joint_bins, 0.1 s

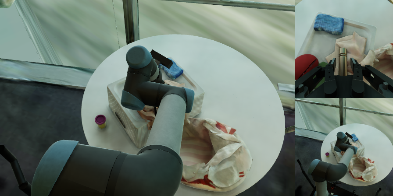R joints -172 -75 103 -141 -101 25, 623 175 221, 40 -14 -90, -33 -94 0, 39. Camera -9 -14 1034, 55 21 -81, 36 -93 0

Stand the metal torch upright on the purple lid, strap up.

128 128 128 128 128 128 114
